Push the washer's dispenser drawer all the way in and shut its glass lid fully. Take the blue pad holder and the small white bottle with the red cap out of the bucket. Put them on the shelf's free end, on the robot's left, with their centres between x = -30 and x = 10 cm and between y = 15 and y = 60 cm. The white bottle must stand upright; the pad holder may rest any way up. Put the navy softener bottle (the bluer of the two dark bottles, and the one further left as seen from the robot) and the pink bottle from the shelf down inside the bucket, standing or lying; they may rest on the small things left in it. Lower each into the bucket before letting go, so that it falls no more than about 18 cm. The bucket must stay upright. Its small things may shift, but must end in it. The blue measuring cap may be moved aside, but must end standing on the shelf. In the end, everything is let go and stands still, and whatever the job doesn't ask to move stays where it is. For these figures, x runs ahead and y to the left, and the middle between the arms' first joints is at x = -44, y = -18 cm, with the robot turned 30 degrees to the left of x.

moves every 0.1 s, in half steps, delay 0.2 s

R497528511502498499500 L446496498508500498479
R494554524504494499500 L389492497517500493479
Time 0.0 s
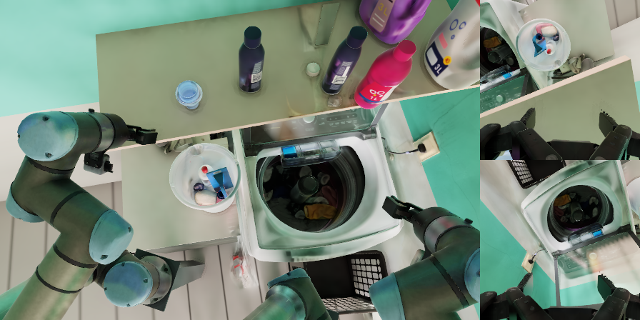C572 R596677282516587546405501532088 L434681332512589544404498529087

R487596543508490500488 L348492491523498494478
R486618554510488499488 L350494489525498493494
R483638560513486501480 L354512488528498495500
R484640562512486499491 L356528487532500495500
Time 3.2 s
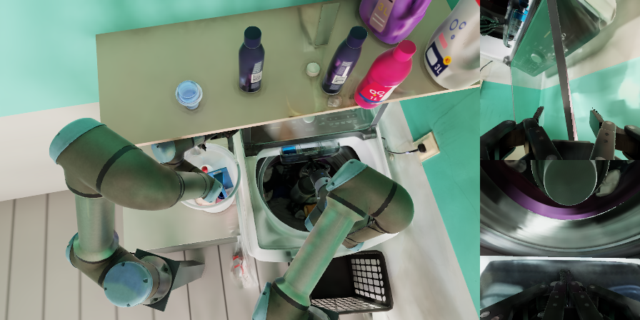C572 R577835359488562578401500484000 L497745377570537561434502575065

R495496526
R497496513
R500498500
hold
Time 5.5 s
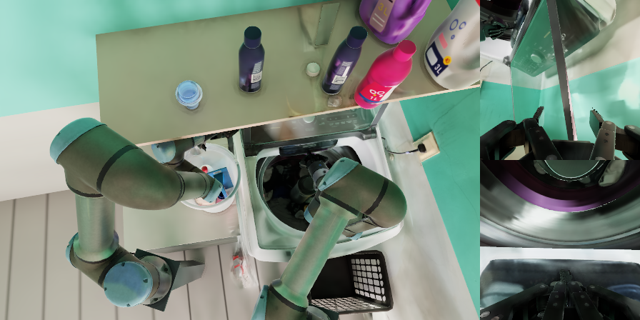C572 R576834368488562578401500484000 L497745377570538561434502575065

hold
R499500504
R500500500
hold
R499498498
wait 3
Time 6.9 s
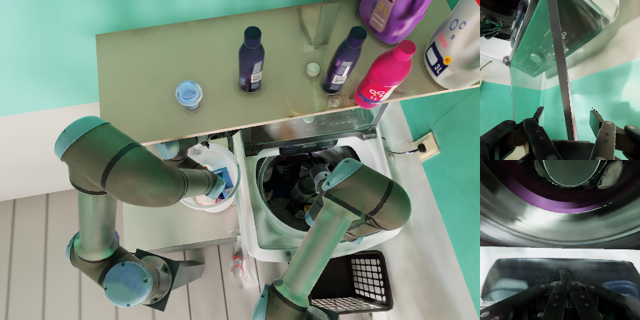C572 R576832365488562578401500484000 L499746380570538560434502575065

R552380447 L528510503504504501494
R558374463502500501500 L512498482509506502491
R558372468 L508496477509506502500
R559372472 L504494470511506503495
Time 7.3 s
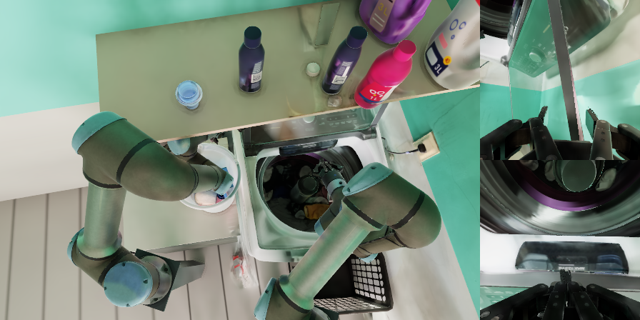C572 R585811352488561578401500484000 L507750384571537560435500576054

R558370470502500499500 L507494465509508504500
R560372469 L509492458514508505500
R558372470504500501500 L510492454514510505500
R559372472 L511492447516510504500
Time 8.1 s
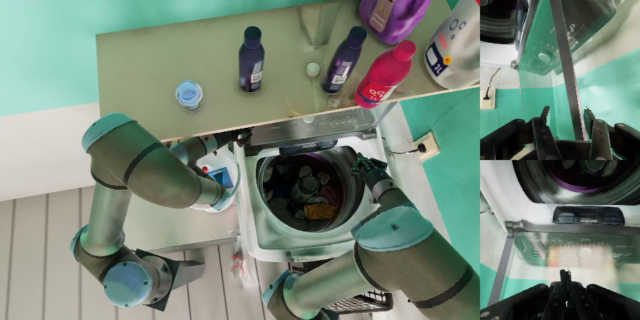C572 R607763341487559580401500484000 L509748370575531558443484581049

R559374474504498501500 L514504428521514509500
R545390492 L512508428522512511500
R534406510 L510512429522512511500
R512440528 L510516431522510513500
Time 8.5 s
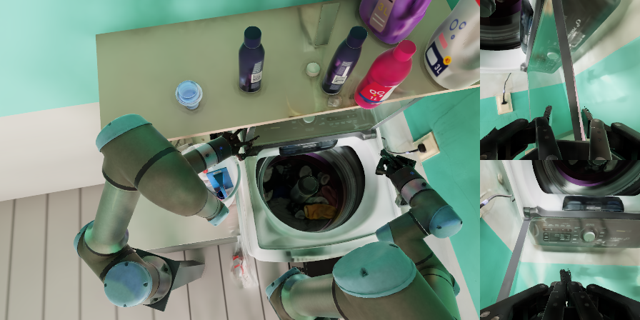C572 R617740336486558581401500483000 L511748357579527556452470582044

R502464531 L510518431520512513500
R496488522 L509518442518510512500
R500498508 L505516451515508508500
L501510475509504504500
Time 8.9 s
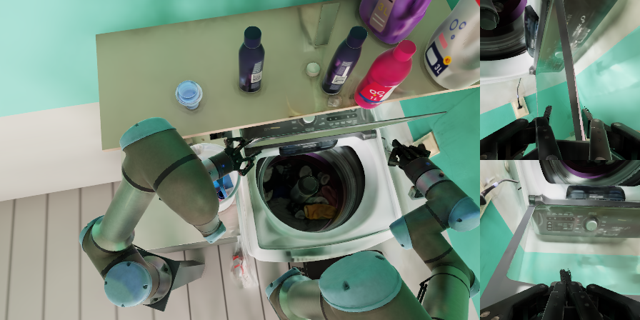C572 R620729340486557581401500483000 L513750346580525554459457581044

L501506487
hold
hold
hold
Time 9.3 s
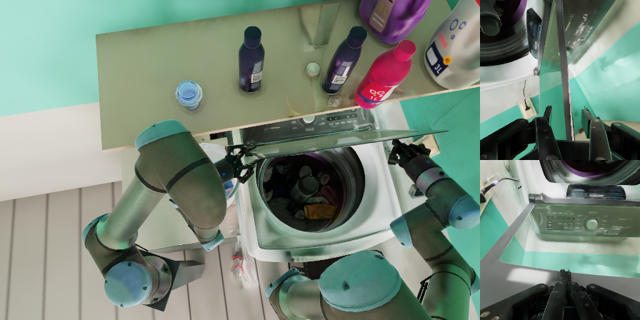C572 R620729341486557581401500483000 L514752340581525553464450579044

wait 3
L470498496
R500502500 L439498490
L410512487489500507500
L406526488481500515500
R504514476 L415558498468496527500
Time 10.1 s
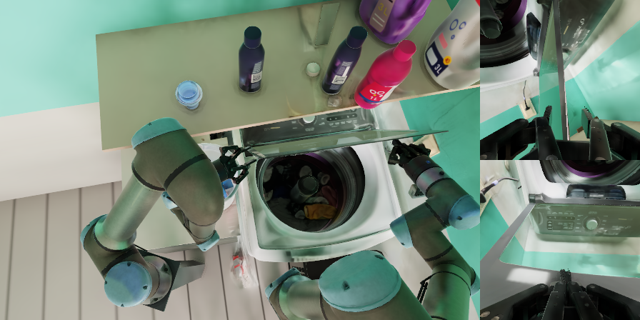C572 R620729341486557581401500483000 L509752339581524553464450579044

R507528450 L431584506459494534500
R514550413 L441606512452492538500
R518562398 L442610509452494538500
R519576387 L442610507455494539500
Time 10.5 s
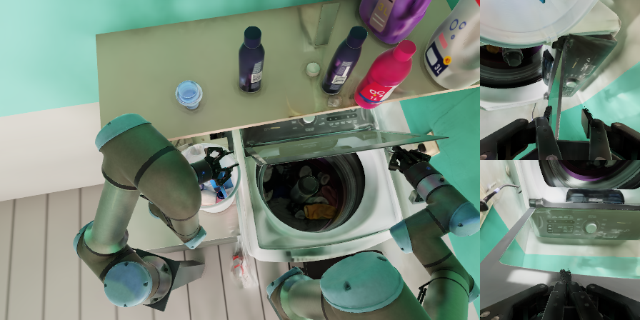C572 R621732335486557581401500483000 L493764339573549547470462588044

R518578391 L442610507455494539500
R515586396 L442608507452492538500
R515590403 L442606507452492538500
R515600409 L450596505456494535500
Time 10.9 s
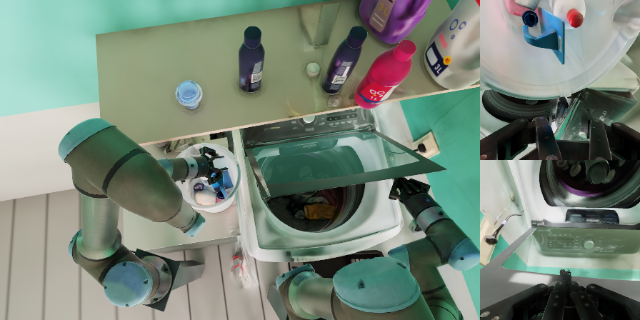C572 R624744317486557581401500483000 L483783340558575532473480594044

R514604413 L455588504459494532500
R512610420 L474566503469496523500
R511614427 L486548502478498518500
R509620435 L496522501490500509500
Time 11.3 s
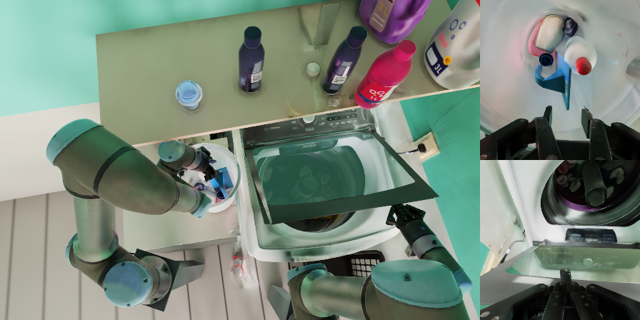C572 R627764298486557581401500483000 L473803341536593507470504595044

R507624442 L498510501
R505628451
R507630457
R505630465
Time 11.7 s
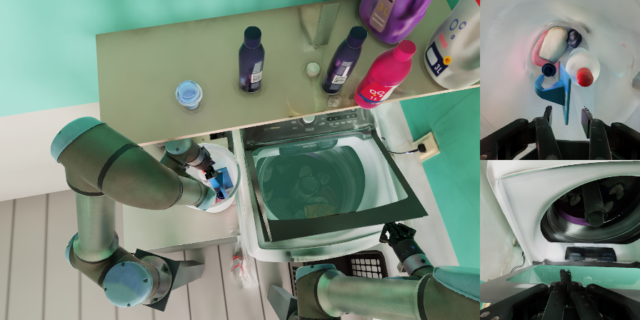C572 R629786286486557581401500483000 L472807341530595501470508595044

R505628474
R502612483
R501598489
R500576492
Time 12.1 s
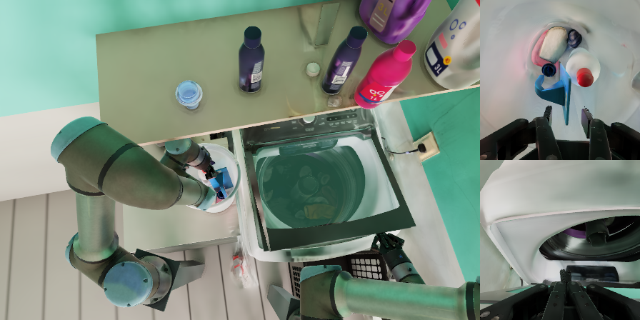C572 R630810280486557581401500483000 L472807341530595501470509595044

R500568494
R502540479
R505522465
R508504452
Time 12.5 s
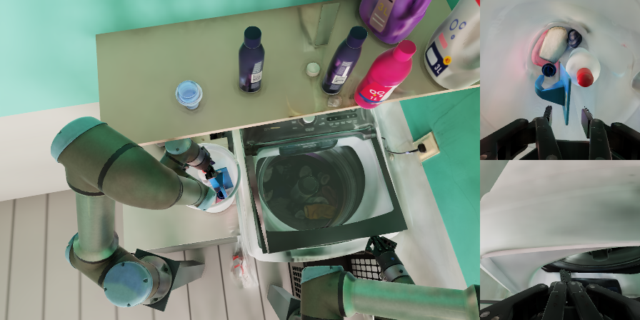C572 R631824278486557581401500483000 L472807341530595501470509595044

R506500455
R507498457
R506498461
R504500476
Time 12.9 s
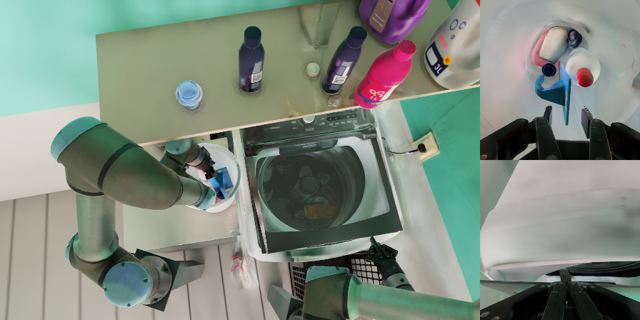C572 R632826272486557581401500483000 L472807341530595501470509595044

R501500489
hold
hold
L504518501
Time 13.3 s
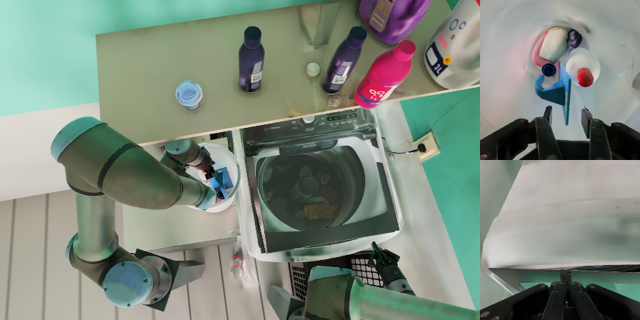C572 R633826267486557581401500483000 L472807341530595501470509595044

L511536501498500499500
L515554500497500497493
L517558502497502497493
L513550501499500496491
L511540501
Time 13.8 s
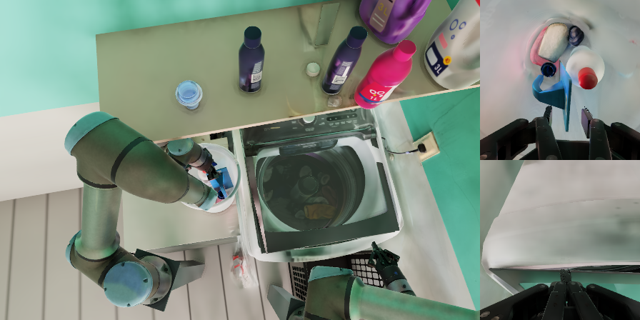C572 R633826267486557581401500483000 L473812342531595500470510595043

L506520500499500498463
L502508499500500500464
L500498500500500500465
L499500498500500500480
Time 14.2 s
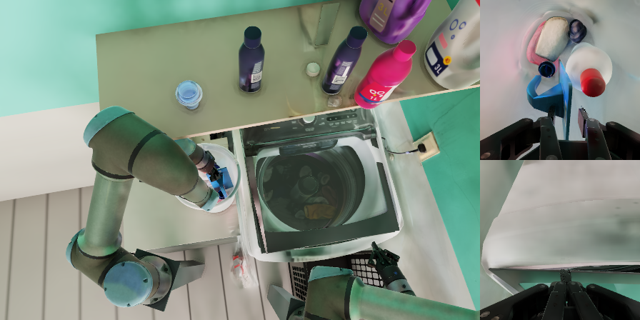C572 R633826267486557581401500483000 L475820342533594500470511595027

L500500500500500500495
hold
hold
hold
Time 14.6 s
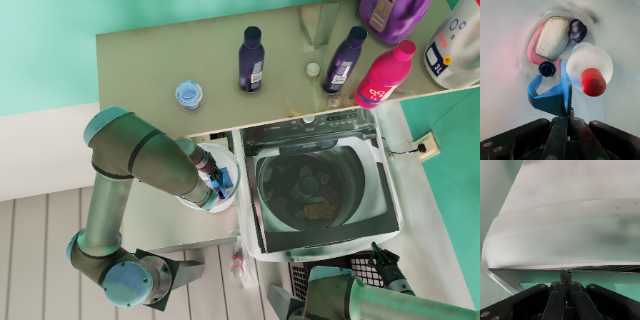C572 R633826267486557581401500483000 L475820342533594499470511595001

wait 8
L498482499
L495466495
L492450492
L489448491
L492456494
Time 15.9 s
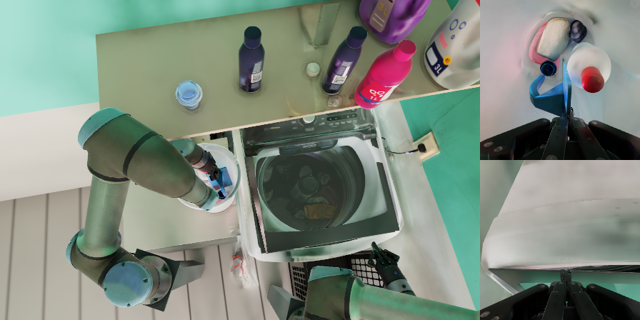C572 R633826267486557581401500483000 L475817341533594499470511595001

L495468495
L497484497
L497492497
hold
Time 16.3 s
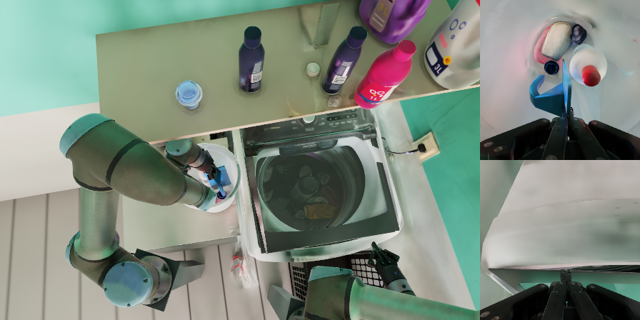C572 R633826267486557581401500483000 L474810340533594500470511595001

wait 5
L489454474505506497499
L476406449510510491499
L458374430520514488499
L446380432524514487499
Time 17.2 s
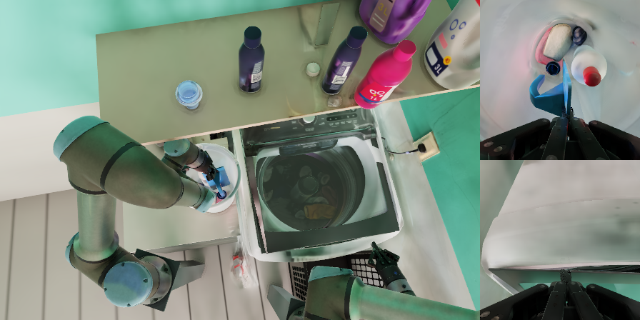C572 R633826267486557581401500483000 L472804337534594501472510596001

L432382442532516489499
L425382452537518490499
L417380471544518492499
L413382484544518494499
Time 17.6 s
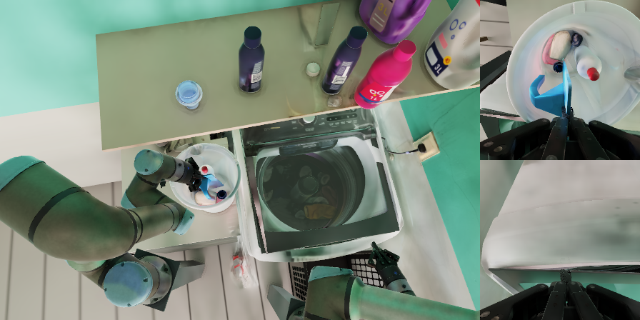C572 R633826267486557581401500483000 L462782325541590512482495598001

L406384498545516498499
L402386504544514503499
L394394508546510508499
L389398509547506514499
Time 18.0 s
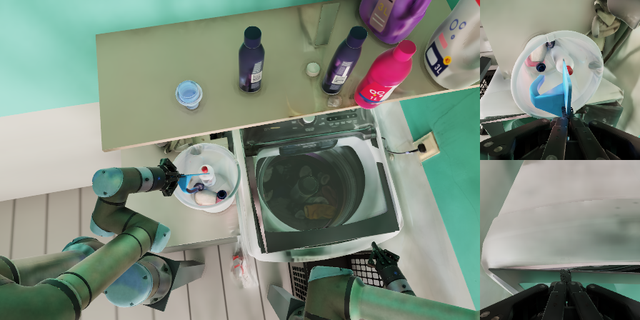C572 R633826267486557581401500483000 L445760323546583532492468594001

L384404507549504520499
L379406506548500524499
L383404505549498528499
L386400508548496533499
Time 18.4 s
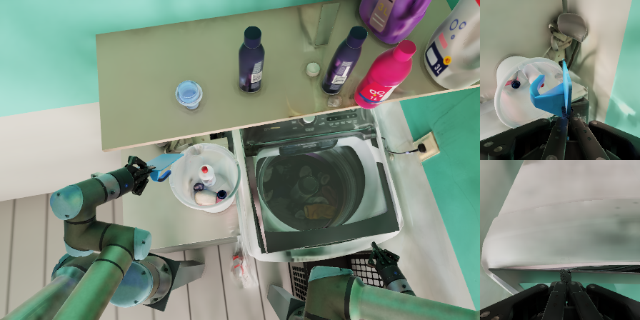C572 R633826267486557581401500483000 L424742324540574554500441581001

L395390512547498535499
L403382516545496537499
L416372521546498539499
L426368524544498542499
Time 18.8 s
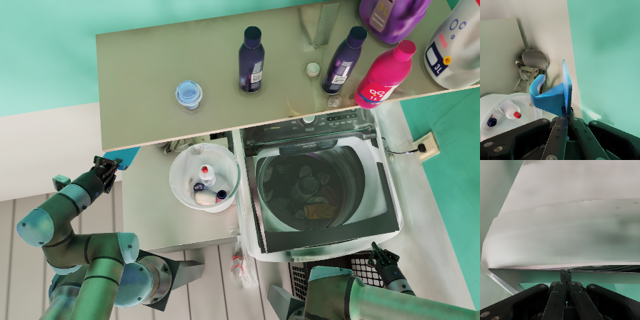C572 R633826267486557581401500483000 L404723325525561575514421560001

L439364529543500542499
L450362530541500543499
L473364532539506543499
L489370534537510544499
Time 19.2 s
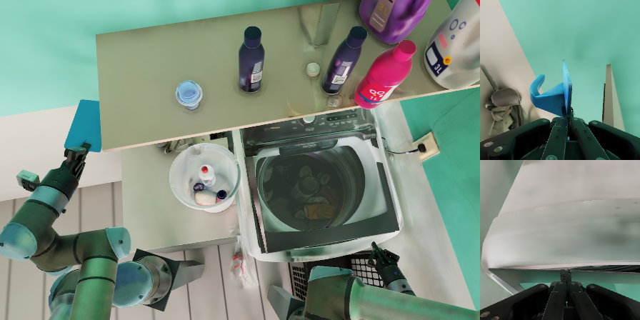C572 R633826267486557581401500483000 L391699330510542590536414536001

L526388541534518543499
L551404544532524543499
L587436547524534541499
L604458548519538540499
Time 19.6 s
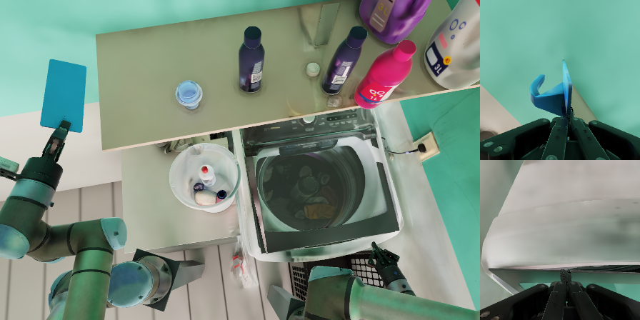C572 R633826267486557581401500483000 L391677336509523597561421513001

L621490550512544538499
L625506549510546539499
L607532542506542536499
L589544536505536532499
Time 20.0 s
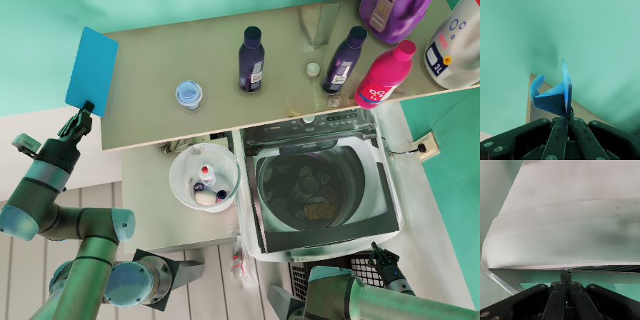C572 R633826267486557581401500483000 L410670345528516595579440487001

L550550524501522520499
L526544514501512510499
L505526503
L502512501
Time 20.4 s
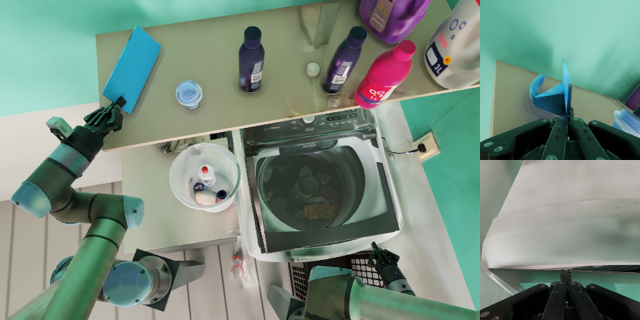C572 R633826267486557581401500483000 L424678351543520588584455469001

hold
hold
R499446511494500502540 L500500500500500500534
R497394519490500503540 L501500502500500500534
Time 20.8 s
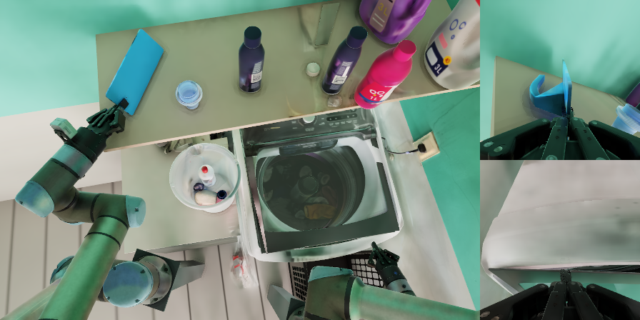C572 R633826267486557581401500483000 L424680351544520588584455469001

R493354535486498504540 L501500502500500500533
R491360542488498503540 L500500500500500500521
R486362554486498504540 L490486478500500500509
R484364556486498502529 L477472454
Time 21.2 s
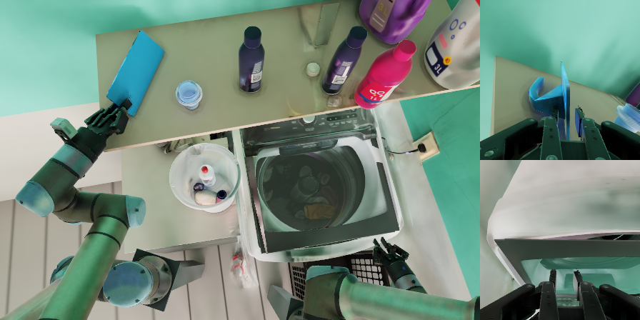C572 R632807271485561577402497483033 L424680351544521588584455469030

R481366561486500502517 L453466434502504516521
R479366562488500501500 L435472429504508530520
R477368562488500501500 L414488443507512548521
R477368562485500500500 L406504457508512554509
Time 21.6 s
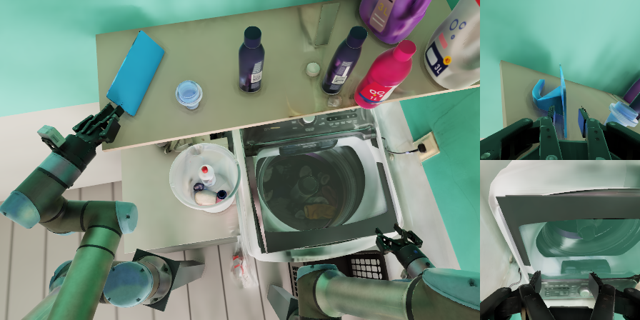C572 R628783281483567572402493483068 L419676343544522587586460467041

R476368563485502500500 L403526472509514558500
R474368563487502499500 L408538475509514558500
R471366562487502499500 L424556481509518556500
R469368560487502499500 L440566483509518556500
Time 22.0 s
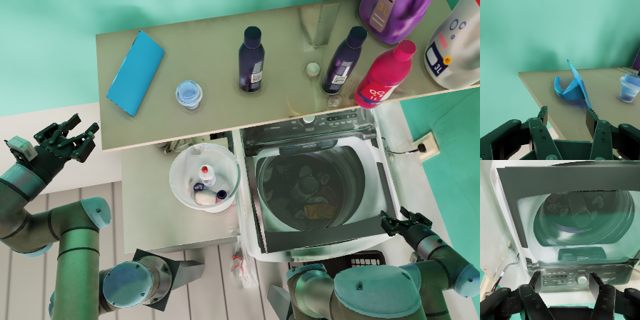C572 R624759293483573566402491484069 L402678335541533585591492459056

R466366559487504497500 L467582486506524554500
R466368557489504497500 L488594487506526552500
R464366557489504497500 L516602491503530551500
R463366556489504499500 L531604494505532550500
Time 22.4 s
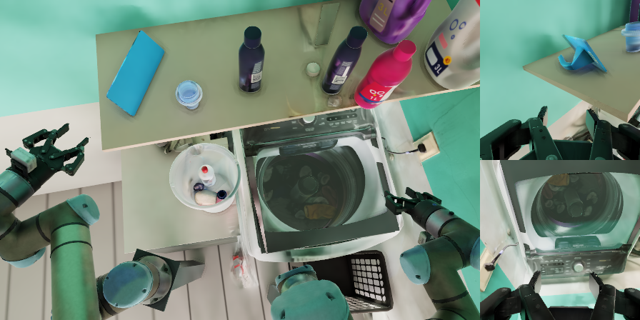C572 R618734304484579560401491486069 L392690332539542582581526448056

R461366556489506499500 L549606497503534549500
R461366554489506499500 L555606496502536547500
R459368555489506497500 L564608497500538546500
R459366555491506496500 L566606499502540547500
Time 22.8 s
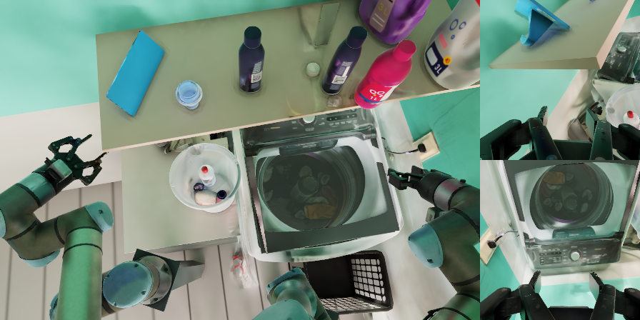C572 R611710314487583555401491490069 L398709331540553575557550434056

R459370555491506496500 L571606502502540545500
R459368555491508496500 L571604502499540544500
R457370555491508496500 L571602503499540542500
R455370556493508496500 L570600506499542544500
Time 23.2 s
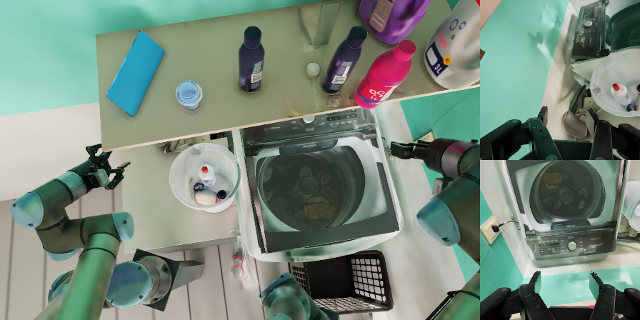C572 R605689323490586550400492494069 L409726331540563567526562426056

R456372558493508496500 L573598509499542544500
R456374560493508496500 L573598509497542544500
R455376564493510496500 L571596510497542542500
R456380566495510495500 L569596508497542542500
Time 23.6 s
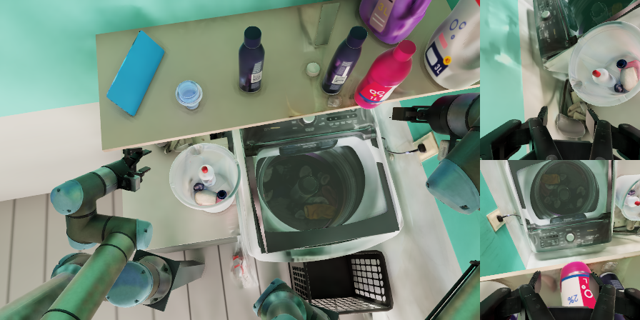C572 R597665333495589546400494500069 L422745332537574556488563424056

R461396562497510495500 L569596508497542542500
R465412555498508494500 L570596506499542544500
R476440540498506494500 L568596506499542544500
R481456530499506496500 L566594507501542543500
